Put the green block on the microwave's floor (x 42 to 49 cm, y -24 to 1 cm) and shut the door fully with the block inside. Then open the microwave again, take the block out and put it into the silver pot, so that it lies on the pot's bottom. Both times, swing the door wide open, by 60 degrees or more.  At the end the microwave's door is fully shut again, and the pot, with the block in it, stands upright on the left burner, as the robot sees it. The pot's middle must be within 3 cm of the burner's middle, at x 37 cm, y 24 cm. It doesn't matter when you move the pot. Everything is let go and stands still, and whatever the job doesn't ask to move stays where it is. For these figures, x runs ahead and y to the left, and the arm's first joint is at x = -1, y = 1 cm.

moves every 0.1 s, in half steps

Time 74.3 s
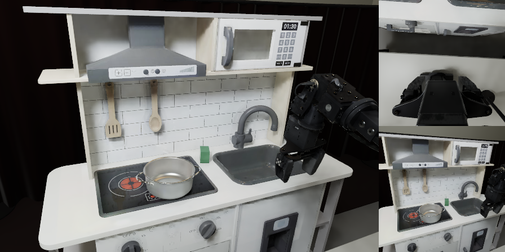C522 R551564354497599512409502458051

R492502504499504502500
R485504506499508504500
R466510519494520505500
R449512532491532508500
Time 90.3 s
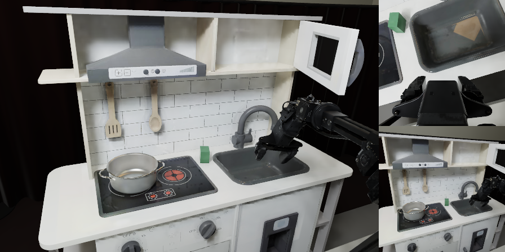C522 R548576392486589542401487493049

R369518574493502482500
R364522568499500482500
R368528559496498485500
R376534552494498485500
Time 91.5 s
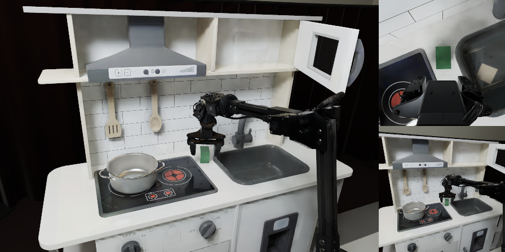C522 R514586415500596529400500501049

hold
hold
hold
R500506507493500500500
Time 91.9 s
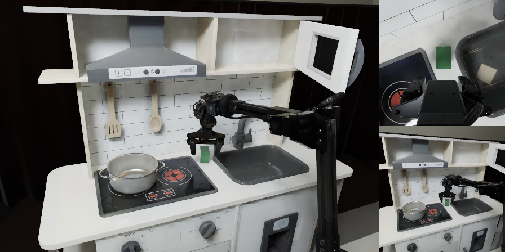C522 R514586415500596528400500500049

R499514514488500499500
R500528530478500499500
R500536540470500500500
R503538542470500500500
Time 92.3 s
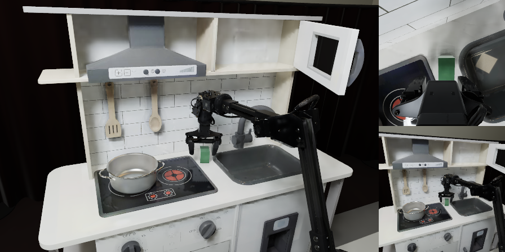C522 R514589421500599512400500499049

R505536536471502498500
R504528525478502499500
R504520515487500500500
R504510508496500499460
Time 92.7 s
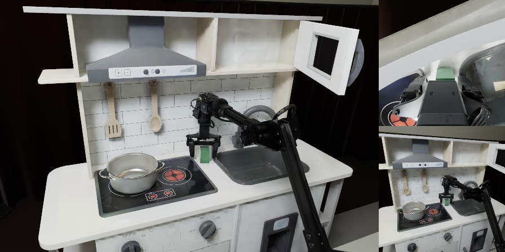C522 R514594425500600499400500499043

R502504501498500499460
R500500500500500500465
R500500500500500500476
R500500500500500500476
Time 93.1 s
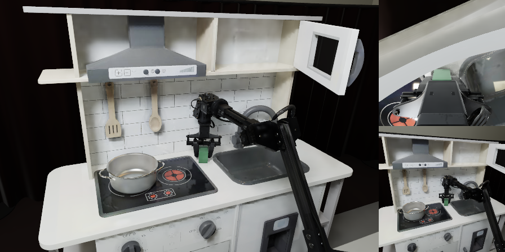C522 R514594425500600499400500500025

R500500500500500500476
R500494497503500500490
R499488492508500499490
R498480479518500499490
R500472467526502499490
R497462458530500500490
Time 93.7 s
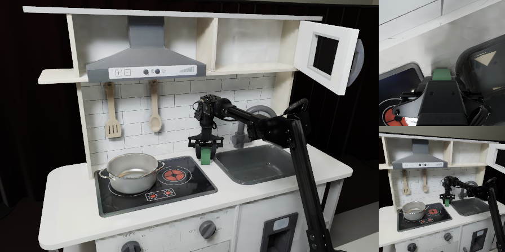C522 R516593422502600509400502500025

R495456454534498501490
R496460462527498500490
R496464472519498502490
R498480486512498501490
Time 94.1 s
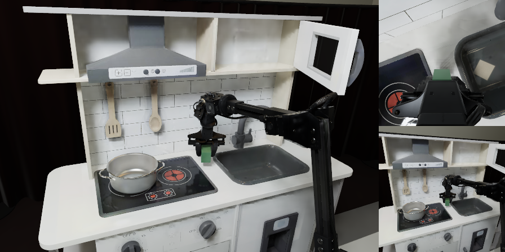C522 R515587416501597524400501499025

R498490493
R498494496
R498496496
R498496496
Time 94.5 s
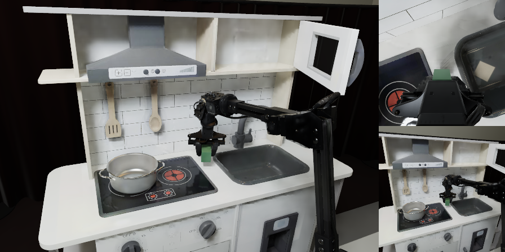C522 R515587415501597525400501498025

R496496495
R498496496
hold
hold
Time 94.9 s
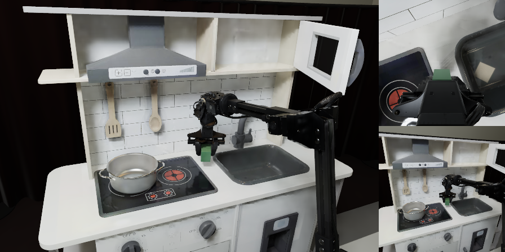C522 R515586415501597526400501498025

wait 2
R501492496504500501490
R503482490510500500490
R512456481522498504490
R521432476531496506490
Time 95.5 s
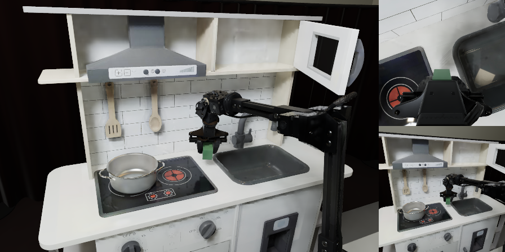C522 R516583413500594533400501498025

R539404474538494509490
R552386477545490514490
R563376482549488514490
R570376490550488513490
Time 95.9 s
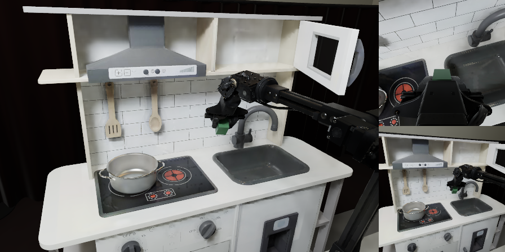C522 R523563409489580559401495489025

R566376505553490512490
R564376515556490512490
R562378531558496509490
R562380544560502507490
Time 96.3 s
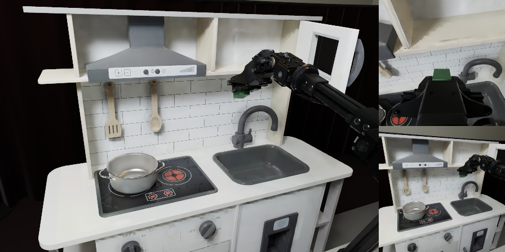C522 R535536413475546585403494475025

R559392554555506504490
R562406561548510503490
R544440568530510500490
R525480579513510500490
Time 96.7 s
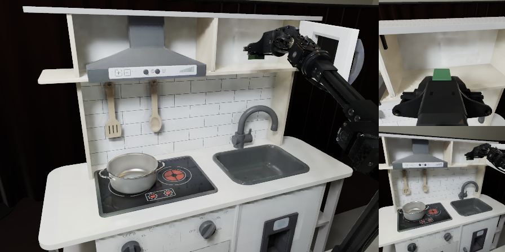C522 R543517423478516596403498478025

R502512594504504498490
R490528603
R492544584
R493552560
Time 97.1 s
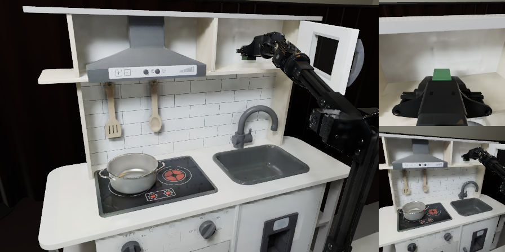C522 R542521439480515597402499480025

R497540530
R500528513
R500518507498500499527
R499510504498500499527
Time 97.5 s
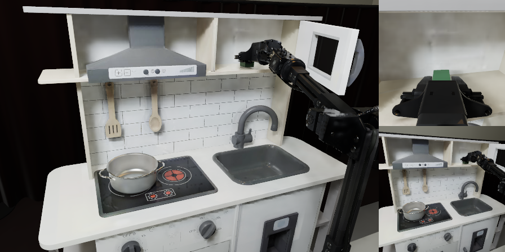C522 R542524441480514597402500480038

R500506503500500500522
R500506503
R500508503
R499506504
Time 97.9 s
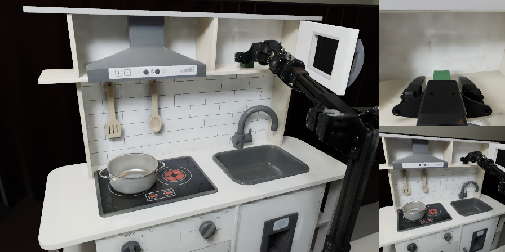C522 R542524442480513597402500480050

R500506503
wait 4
R503500490
R505494476
R512484444499500502500
R517474415500498503500
